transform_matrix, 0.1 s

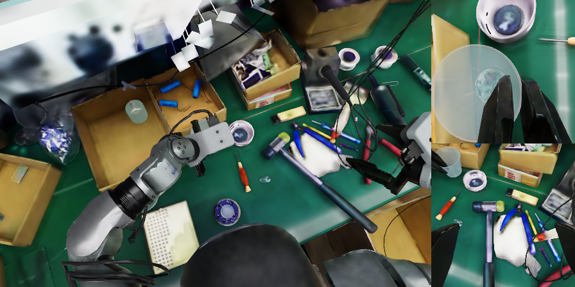R 174 -278 207, 75 31 -59, 39 -92 0, 82. L 321 -45 47, 20 -57 -80, -97 -3 -22, 6. Camera 107 27 651, 34 -12 -93, -34 -94 0
right matrix: 0.539 0.388 0.748 0.174 0.228 -0.922 0.314 -0.278 0.811 0.002 -0.586 0.207; gripper: 0.082
left matrix: -0.102 -0.974 0.201 0.321 -0.824 -0.031 -0.566 -0.045 0.558 -0.223 -0.799 0.047; gripper: 0.006

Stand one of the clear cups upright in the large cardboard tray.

right matrix: 0.539 0.388 0.747 0.174 0.229 -0.921 0.314 -0.278 0.811 0.002 -0.586 0.207
left matrix: -0.102 -0.974 0.202 0.320 -0.822 -0.031 -0.568 -0.046 0.560 -0.224 -0.798 0.049; gripper: 0.000
